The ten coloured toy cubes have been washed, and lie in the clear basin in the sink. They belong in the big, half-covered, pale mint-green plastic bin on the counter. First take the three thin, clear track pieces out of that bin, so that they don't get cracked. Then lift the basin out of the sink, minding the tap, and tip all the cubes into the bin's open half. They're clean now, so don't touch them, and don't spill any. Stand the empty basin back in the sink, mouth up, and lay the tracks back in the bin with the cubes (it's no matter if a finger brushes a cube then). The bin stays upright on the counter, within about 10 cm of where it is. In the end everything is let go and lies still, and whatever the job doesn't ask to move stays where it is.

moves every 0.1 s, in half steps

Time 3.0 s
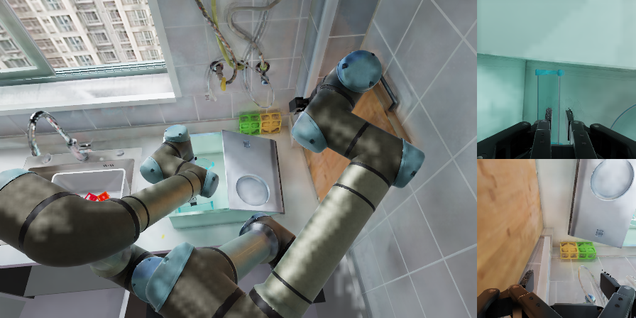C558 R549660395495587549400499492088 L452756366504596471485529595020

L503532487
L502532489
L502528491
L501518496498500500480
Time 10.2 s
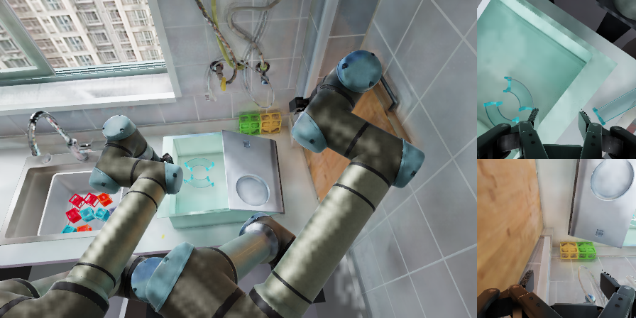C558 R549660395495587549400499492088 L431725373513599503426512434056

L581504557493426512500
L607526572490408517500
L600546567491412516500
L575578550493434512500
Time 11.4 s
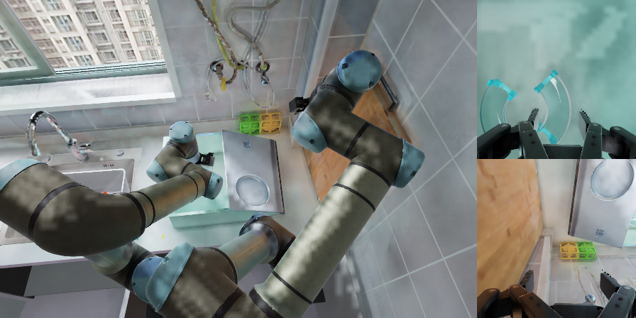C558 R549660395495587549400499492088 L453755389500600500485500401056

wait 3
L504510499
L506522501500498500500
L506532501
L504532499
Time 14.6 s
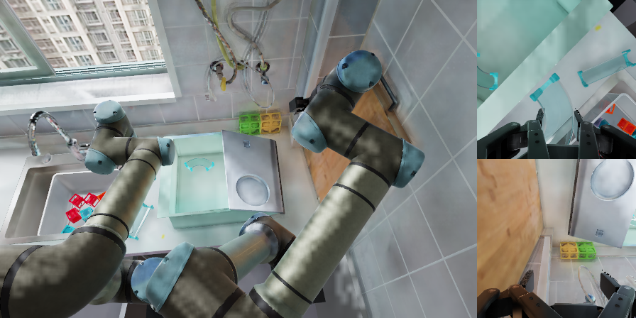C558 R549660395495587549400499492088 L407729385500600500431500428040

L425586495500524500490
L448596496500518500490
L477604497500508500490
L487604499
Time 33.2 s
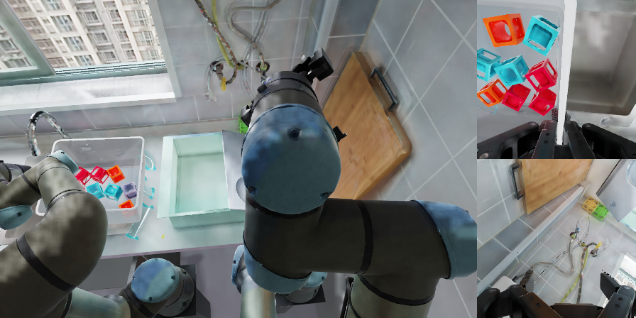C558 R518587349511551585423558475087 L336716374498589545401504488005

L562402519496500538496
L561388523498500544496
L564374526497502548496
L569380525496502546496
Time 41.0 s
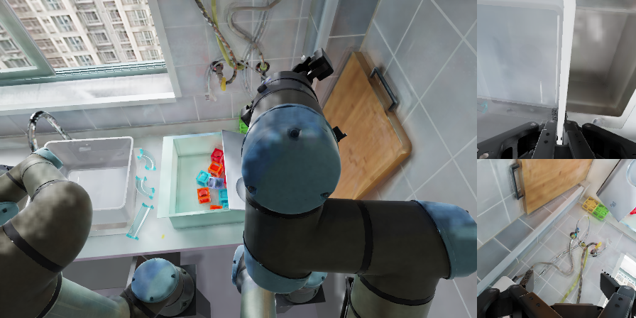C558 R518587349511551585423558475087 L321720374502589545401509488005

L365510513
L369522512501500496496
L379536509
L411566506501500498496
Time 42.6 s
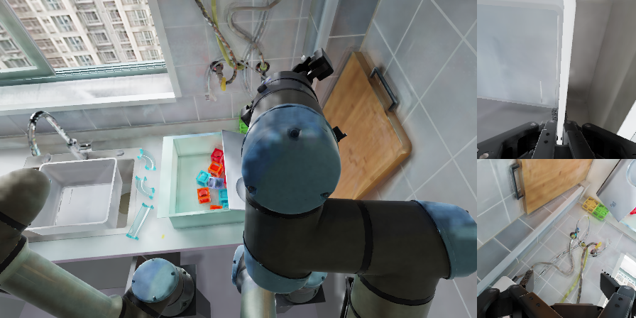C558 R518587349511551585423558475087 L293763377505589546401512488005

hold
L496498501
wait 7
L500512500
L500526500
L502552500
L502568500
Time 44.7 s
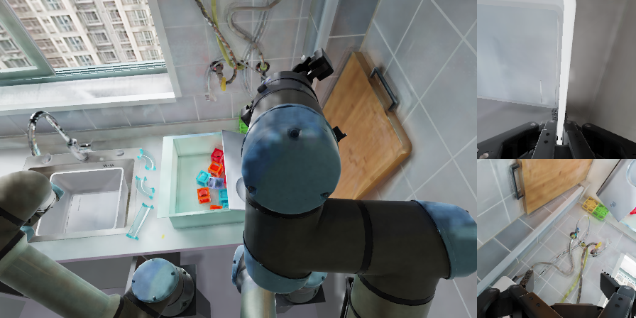C558 R518587349511551585423558475087 L293783377505589546401512488005

hold
hold
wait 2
L502500500500500500518
L502502500500500500518
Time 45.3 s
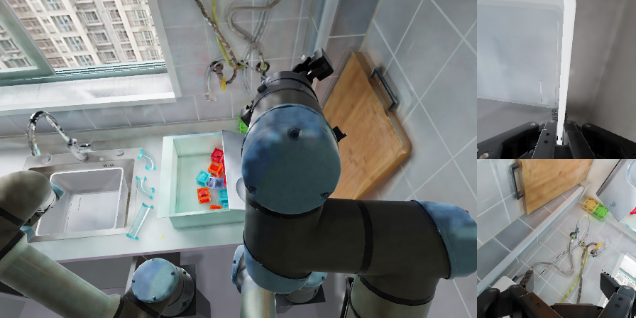C558 R518587349511551585423558475087 L293783377505589546401512488010

L500500500500500500518
L500498500500500500507
L500486492
L499472486
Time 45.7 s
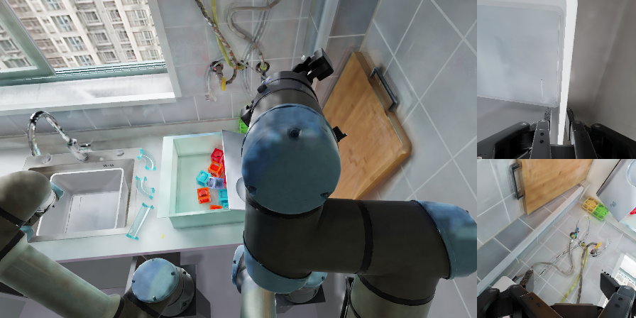C558 R518587349511551585423558475087 L293782376505589546401512488022

L497438468
L494416456
L500396447
L506396445498498500500
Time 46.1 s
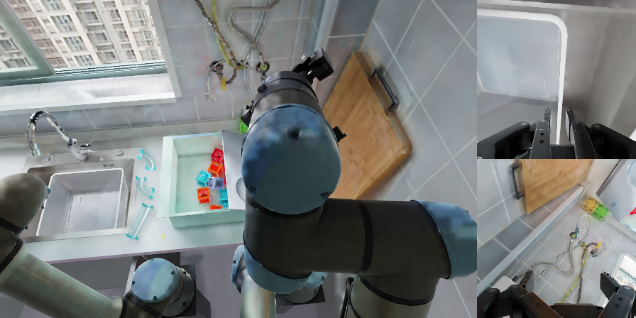C558 R518587349511551585423558475087 L293767369505589546401512488022

L540402452494492501500
L566410458490488502500
L606438478486482503500
L623460492484480504500
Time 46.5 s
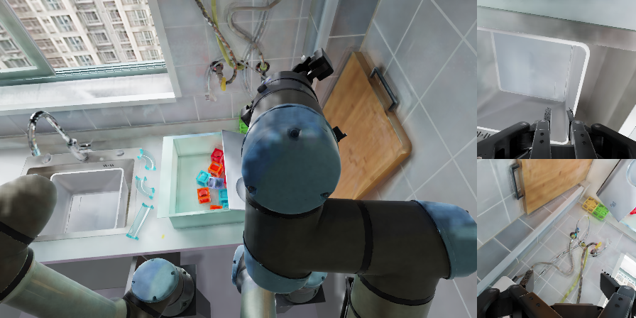C558 R518587349511551585423558475087 L306753362500591540403510479022

L641482506482476504500
L642486510481476504500
L641490517481474504500
L640492519481474504500
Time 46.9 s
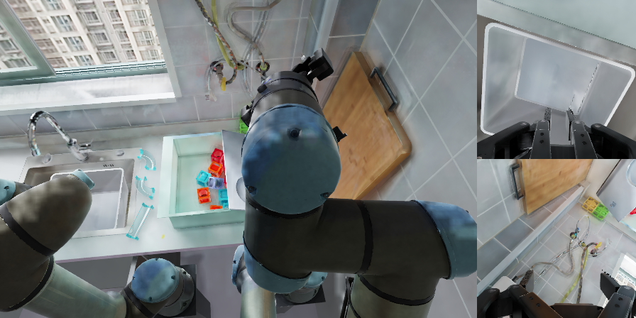C558 R518587349511551585423558475087 L332750364492596528407504463022

L639496525479472505500
L640498527479472505500
L639500532477470505500
L637500534477470505500
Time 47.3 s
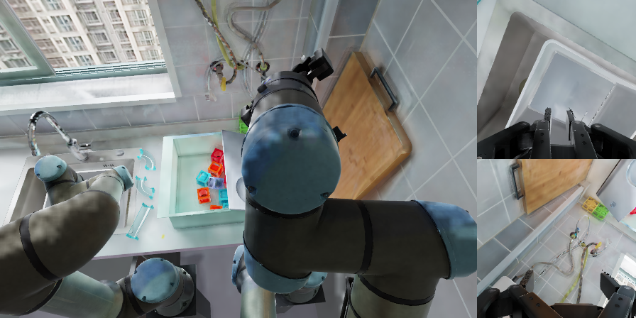C558 R518587349511551585423558475087 L357750369486598512416495447022

L637504540477470505500
L636506545477470505500
L634510549474468504500
L631508554474466504500
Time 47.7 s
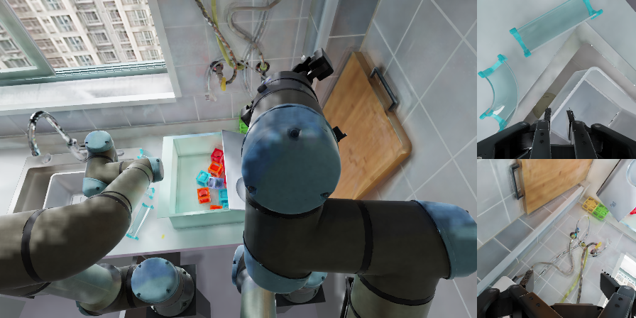C558 R518587349511551585423558475087 L382751377482598493428483433022

L622510550477468505500
L613510546479472505500
L581508533484480504500
L554506522488486503500
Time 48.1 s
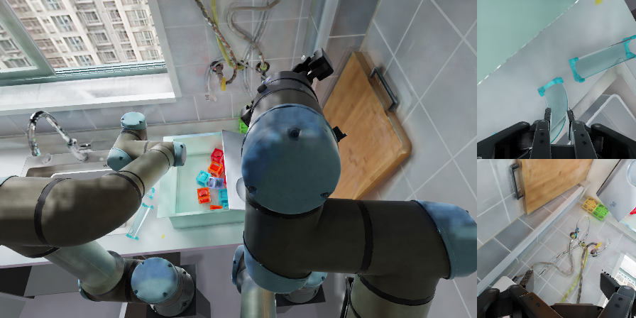C558 R518587349511551585423558475087 L401753385482596478440472425022

L523502509496494501500
L510500506
L500500500
hold
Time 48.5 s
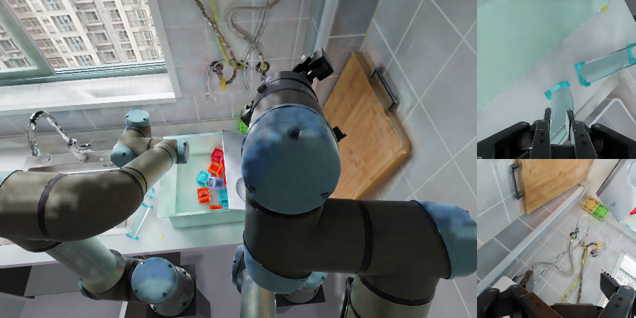C558 R518587349511551585423558475087 L403753386482596477442471424022

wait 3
L500512502
L499522504
L499532504
L499532502
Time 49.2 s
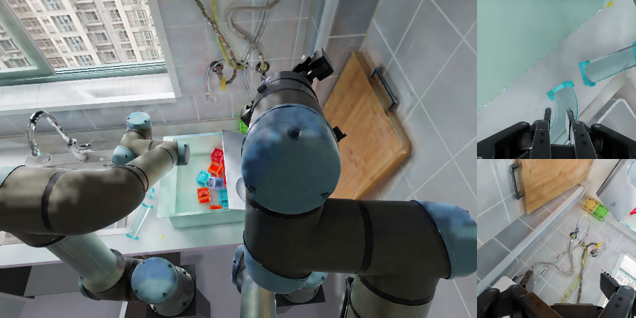C558 R518587349511551585423558475087 L402757386483596477442471424022

L500530500
L500528498
L500518498498502500478
L500510498498502500478
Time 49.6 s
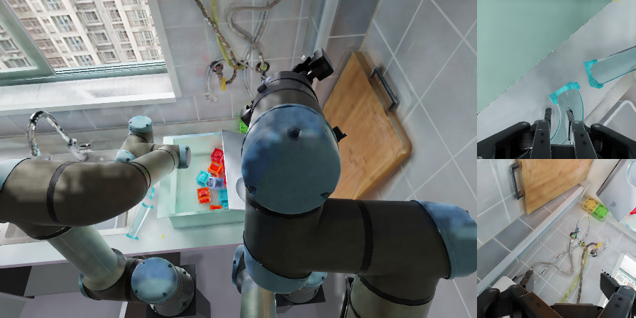C558 R518587349511551585423558475087 L402761386482596477441471424014

L500502500498500500479
L502502501500500500494
L502502501500500500495
hold
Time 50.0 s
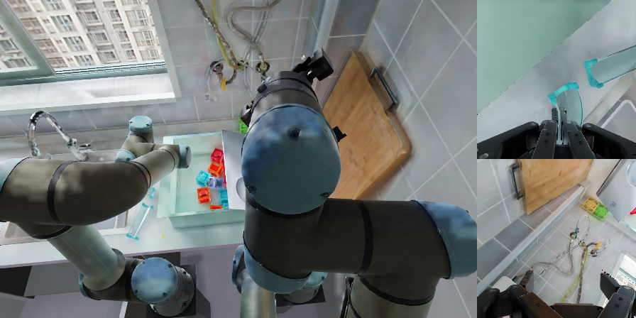C558 R518587349511551585423558475087 L402761386482596477441471424005

hold
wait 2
L500484498
L498468499
L492422500
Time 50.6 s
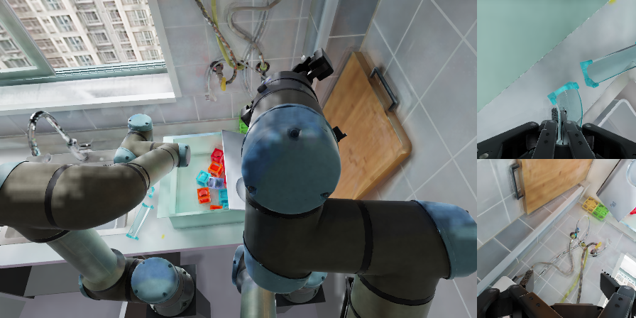C558 R518587349511551585423558475087 L402757386482596476441470425005

L488390501
L501360496502508500496
L516358490500516500496
L560380476500536500496
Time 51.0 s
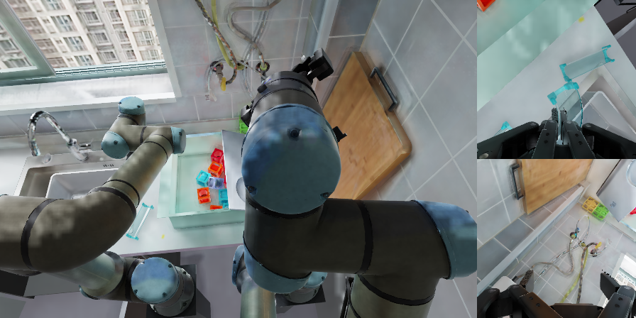C558 R518587349511551585423558475087 L404734384481596478436471429005

L593406466500552502496
L627452454502566500496
L635476453500570500496
L640498449500570500496
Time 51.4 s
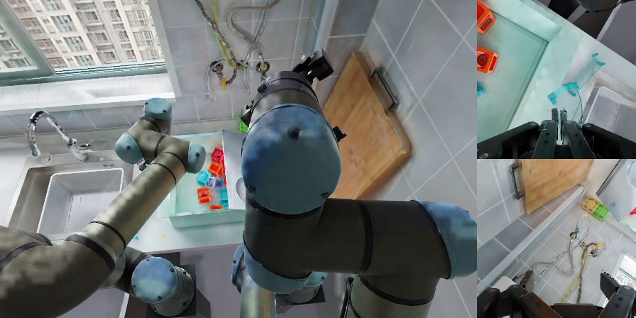C558 R518587349511551585423558475087 L426725377474596487413471459005

L639500452500572502496
L624524449500568500496
L609542448500566500496
L561574451500548500496
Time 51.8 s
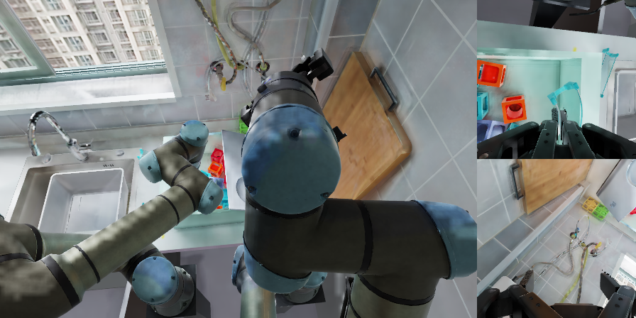C558 R518587349511551585423558475087 L447730368471596500404471498005

L522592460500534500496
L488584474500516500496
L484558485500508500496
L488526494
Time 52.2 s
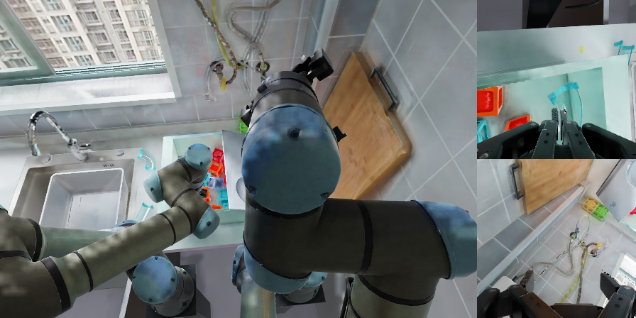C558 R518587349511551585423558475087 L447743363471596503405471509005

L495510497
hold
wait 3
L500514500
L500530500
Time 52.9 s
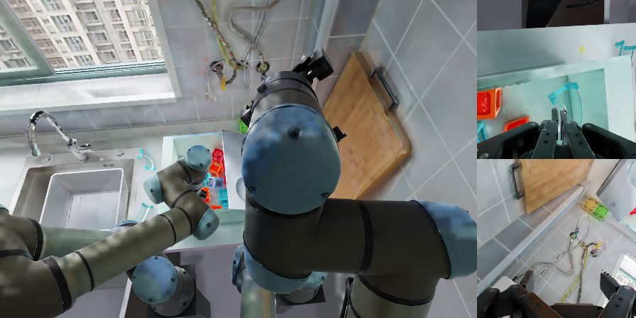C558 R518587349511551585423558475087 L447745363471596503405471509005

L498556500
L498568500
L498564500
L500548500
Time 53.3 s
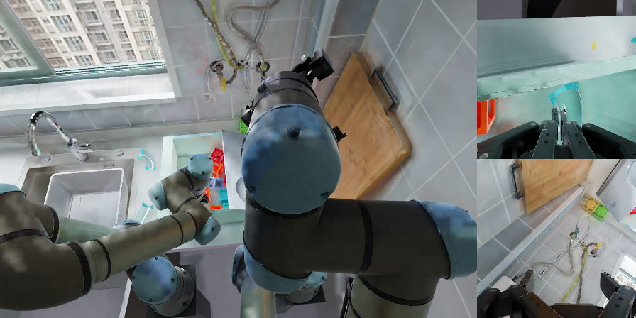C558 R518587349511551585423558475087 L447755363471596503405471509005

L500532500
L498526500
L498514500
L498506500
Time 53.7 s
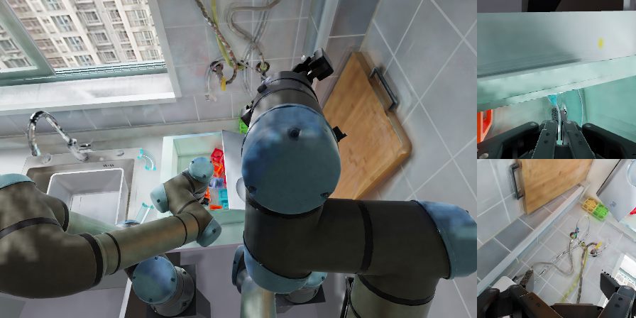C558 R518587349511551585423558475087 L447760363471596503405471509005

hold
hold
L500500500500500500516
L500502500500500500516
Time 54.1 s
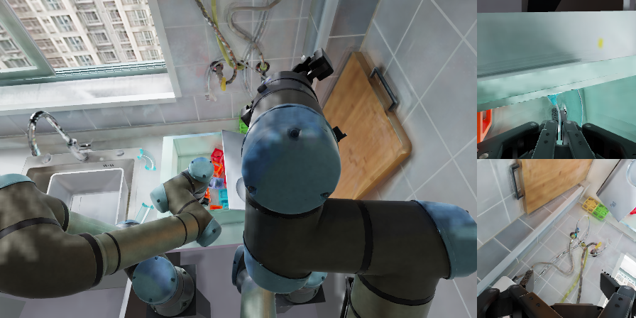C558 R518587349511551585423558475087 L447760363471596503405471509010

L500500500500500500516
L500500500500500500505
L504482499
L510468500
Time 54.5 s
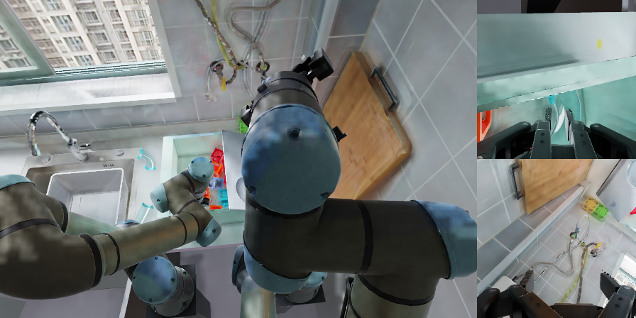C558 R518587349511551585423558475087 L447758363471596503405471509020

L524426499
L534400496
L533370509501496498500
L521366520501492498500
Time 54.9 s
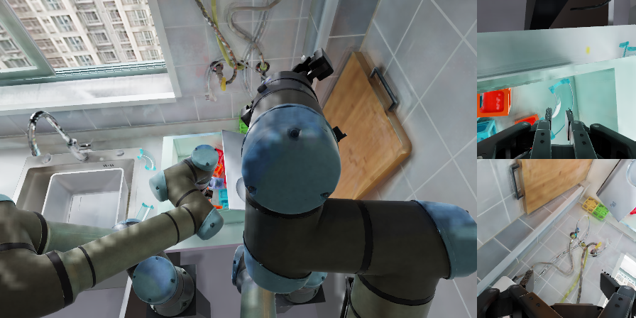C558 R518587349511551585423558475087 L452740363471596503405471508020

L485384549503480493536
L455408570504472489536
L421452592503462485535
L410476601505462485523
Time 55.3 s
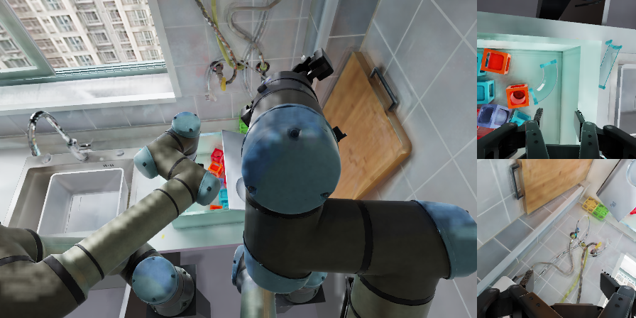C558 R518587349511551585423558475087 L443725376478597500403478490050

L397498604505460485512
L397498604505462487500
L397500604503460485500
L399500605503460485500
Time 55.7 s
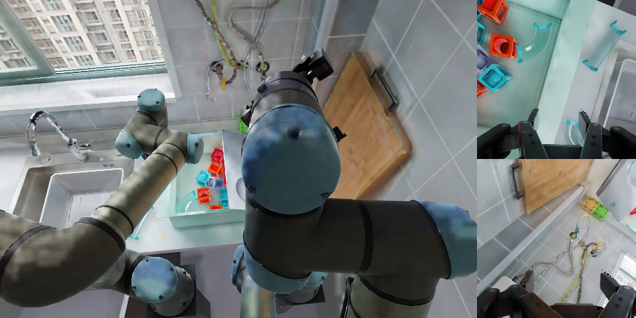C558 R518587349511551585423558475087 L424724395487599498407487465056

L399504605505460485500
L399506603505462487500
L407530593505466487500
L415550585504468489500
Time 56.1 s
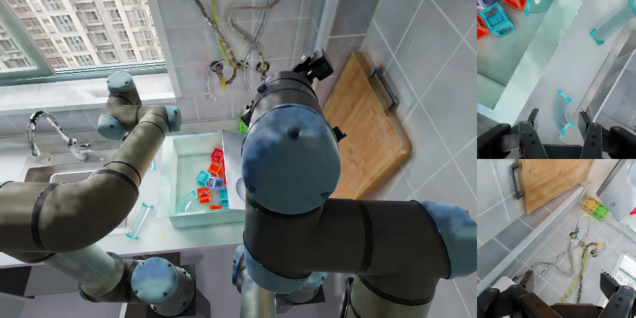C558 R518587349511551585423558475087 L406727413496600499417496444056

L441584563502476491500
L455598547503482493500
L478610521501492496500
L488608509
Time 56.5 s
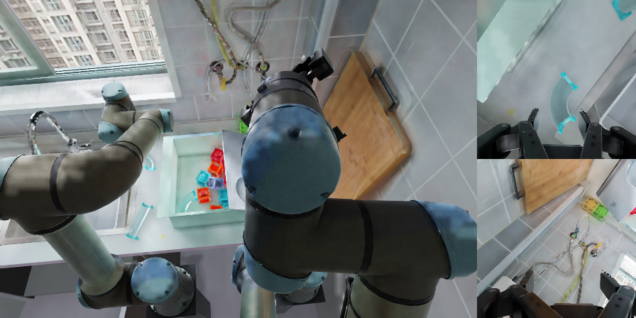C558 R518587349511551585423558475087 L398745421500600500423500436056

L500586500
L500562500
L502530500
L500514500
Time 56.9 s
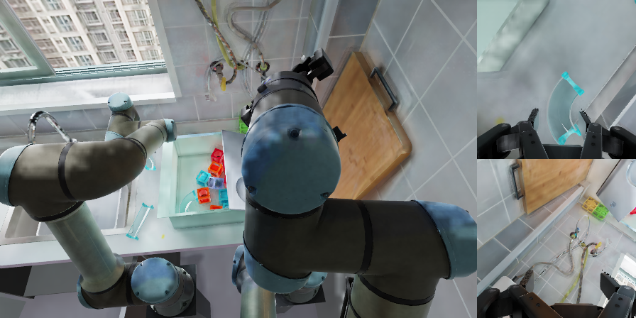C558 R518587349511551585423558475087 L398755421500600500423500436056

hold
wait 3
L500512498
L500522498500504500500
L500532498
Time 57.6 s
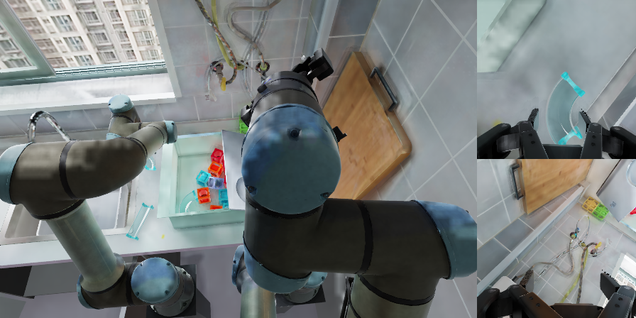C558 R518587349511551585423558475087 L398757421500600500422500437056

L500532498
L500530498
L500526498
L500516500500500500460
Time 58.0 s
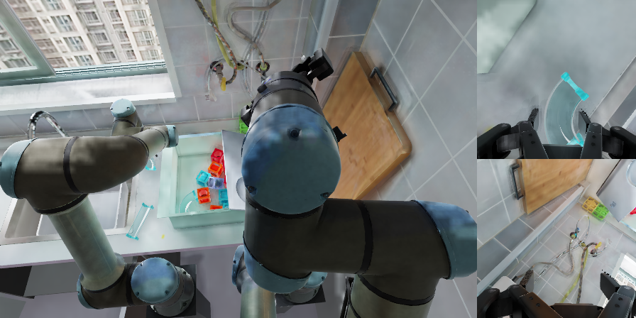C558 R518587349511551585423558475087 L398762421500600500422500437056

L500508500500500500460
L500502500500500500460
L500502500500500500460
L500502500500500500461
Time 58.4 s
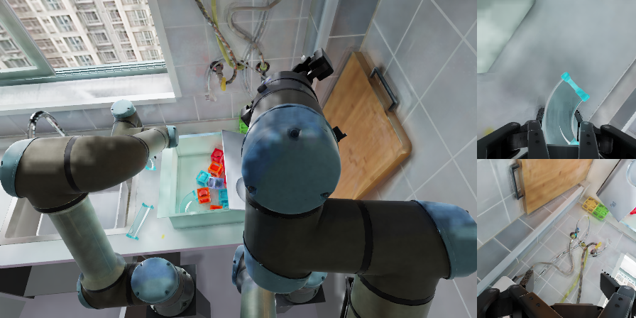C558 R518587349511551585423558475087 L398763421500600500422500437040

L500502498500500500461
L500486498500500500461
L498472499
L496430499
L492400502
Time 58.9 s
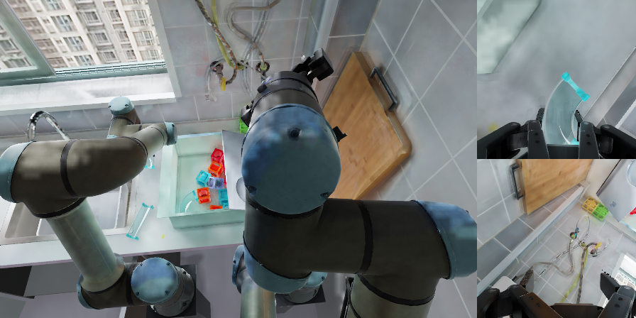C558 R518587349511551585423558475087 L398756421500600499422500437040

L498370500500504500490
L504364499500508500490
L537370490500526500490
L566384483502540500490
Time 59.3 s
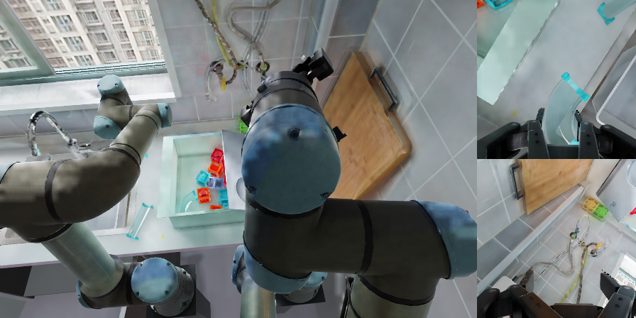C558 R518587349511551585423558475087 L401733419500600499416499445040

L605422474502558500490
L621450472502566500490
L636482465500572500490
L636492465500572500490
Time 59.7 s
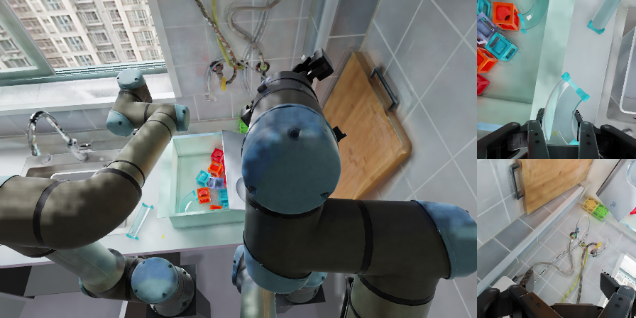C558 R518587349511551585423558475087 L422725414500600499401500484040

L636502465500572500490
L634506467500572500490
L619532475502566500490
L604556480502560500490
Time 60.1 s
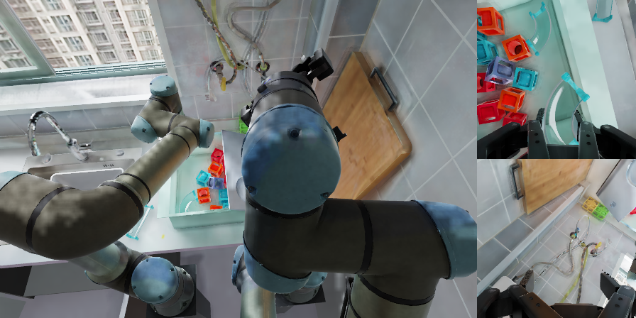C558 R518587349511551585423558475087 L445728408500600500404500527040

L564584493500542500490
L535596502500528500490
L508580506500512500490
L501556504
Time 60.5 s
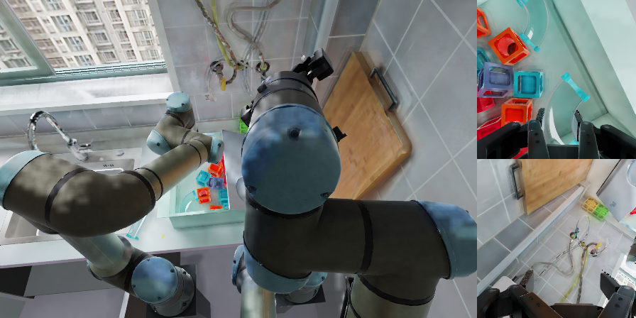C558 R518587349511551585423558475087 L451743408500600500410500543040

L499524502
L499510502
hold
hold
L500514500
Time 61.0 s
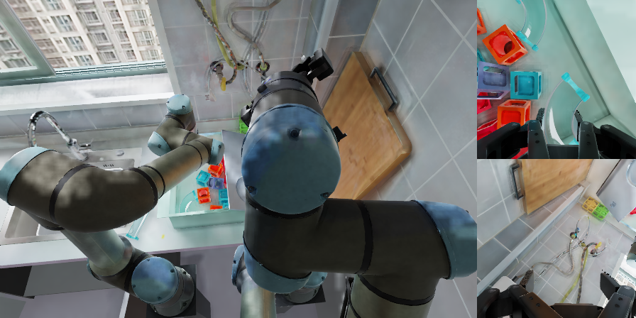C558 R518587349511551585423558475087 L451746409500600500410500543040

L500528500
L500554500
L500568500
L500564500
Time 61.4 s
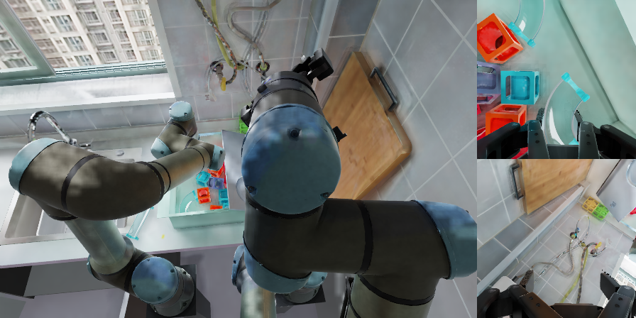C558 R518587349511551585423558475087 L451755409500600500410500543040

L500550498
L500532500
L500526498
L500512500
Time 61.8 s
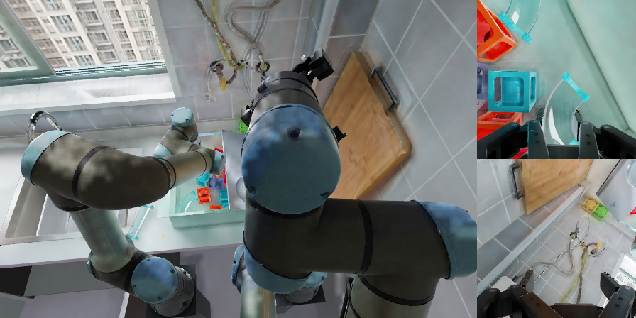C558 R518587349511551585423558475087 L451761409500600500410500543040

L500506498
hold
hold
L500500500500500500514
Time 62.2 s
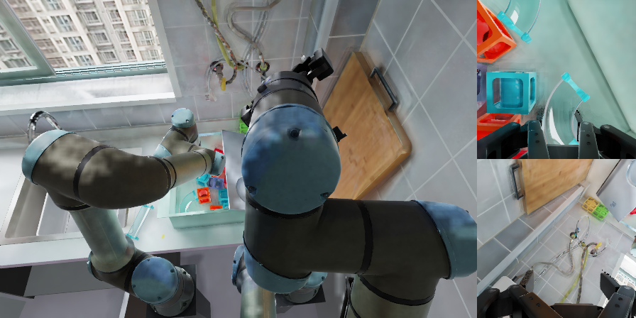C558 R518587349511551585423558475087 L451762409500600500410500543040

L500502500500500500513
L500500500500500500513
L500498500500500500508
L500484500
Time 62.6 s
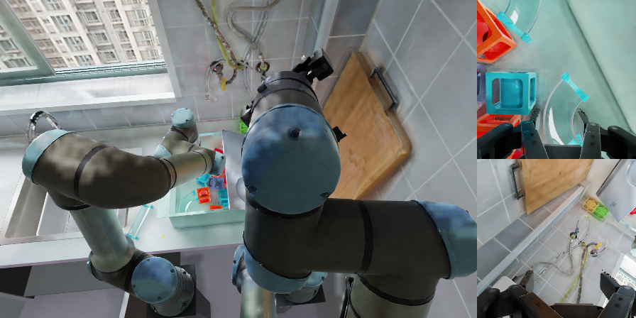C558 R518587349511551585423558475087 L451762408500600500410500543052

L500468502
L501428504
L500398502
L495370495
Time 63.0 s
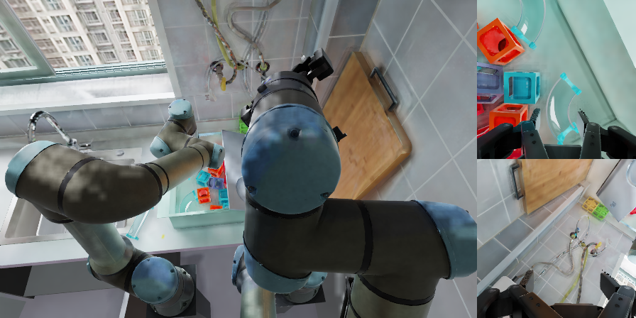C558 R518587349511551585423558475087 L451749408500600500410500543052

L487364487
L464376459500496500500
L446394436
L424434411500492500500
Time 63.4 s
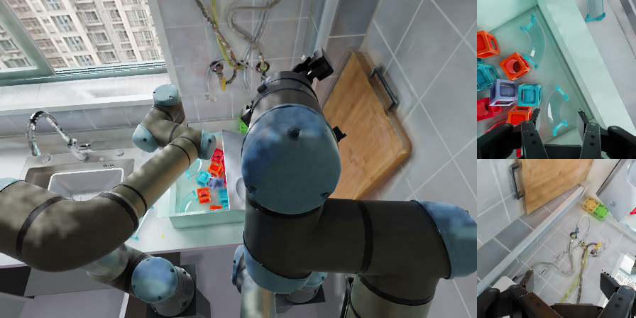C558 R518587349511551585423558475087 L444728400500600499409500541052

L415462400502494500500
L409488392500492500500
L409494392500492500500
L407498392500492500500
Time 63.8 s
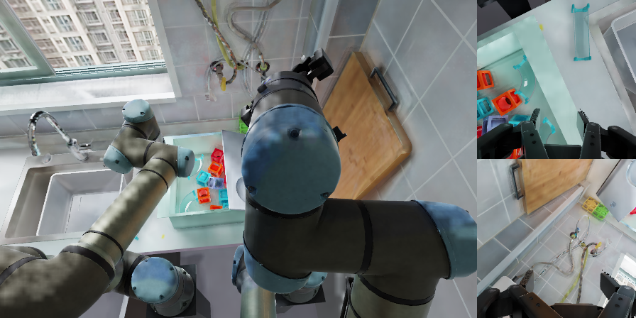C558 R518587349511551585423558475087 L428725381500600499407500537052

L407500392502492500500
L410504394500492500500
L412510395500492500500
L421532405500494500500
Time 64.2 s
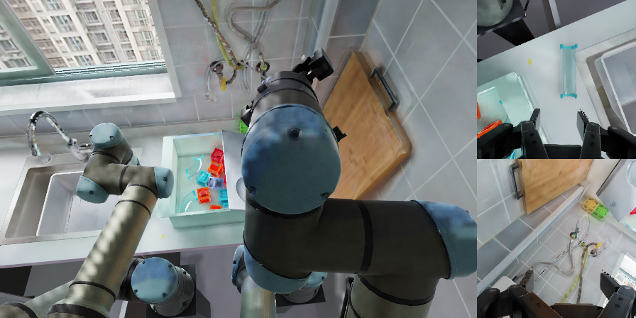C558 R518587349511551585423558475087 L411726361500600500405500532052

L429554416500494500500
L449582440
L464596459
L483604479
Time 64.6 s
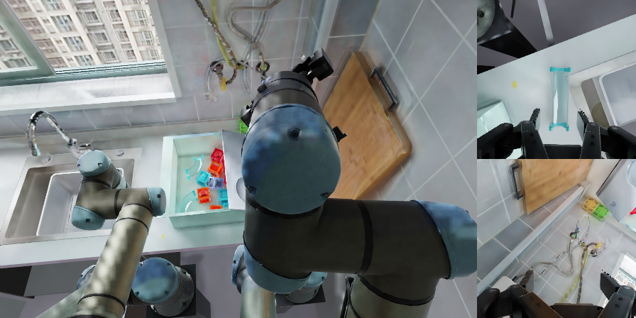C558 R518587349511551585423558475087 L402741351500600500405500530052

L491604490
L500580498
L500558498
L500524500
